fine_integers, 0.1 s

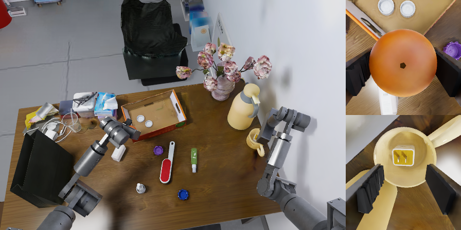R 575 -475 117, 14 0 -99, -86 50 -12, 49. L 635 204 156, 32 -19 -93, -53 -85 -1, 59. Camera 18 10 1381, 49 -2 -87, -8 -100 -2
57537,-47473,11688,-15027,26152,-1027,4923,63523,20358,15627,28719,-8311,5579,5950

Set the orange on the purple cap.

57530,-47478,11666,-15041,26143,-1024,4768,60975,15612,14213,27254,-11368,5306,5540
